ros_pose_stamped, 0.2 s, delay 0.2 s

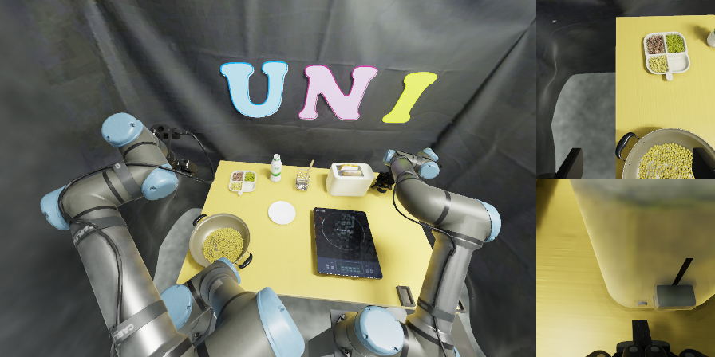R 709 -532 55, -5 61 -79, 100 9 0, 0. L 375 365 420, 47 -1 -88, -2 -100 0, 88. Camera -119 25 962, 67 4 -74, 9 -100 2
right_pose: {position: {x: 0.7086, y: -0.5323, z: 0.0545}, orientation: {x: -0.639, y: -0.697, z: -0.219, w: 0.240}}
right_gripper: {position: 0.0001}
left_pose: {position: {x: 0.3750, y: 0.3654, z: 0.4201}, orientation: {x: 0.970, y: -0.008, z: 0.243, w: 0.002}}
left_gripper: {position: 0.0876}

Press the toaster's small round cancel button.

right_pose: {position: {x: 0.7084, y: -0.5286, z: 0.0460}, orientation: {x: -0.641, y: -0.694, z: -0.227, w: 0.237}}
right_gripper: {position: 0.0002}
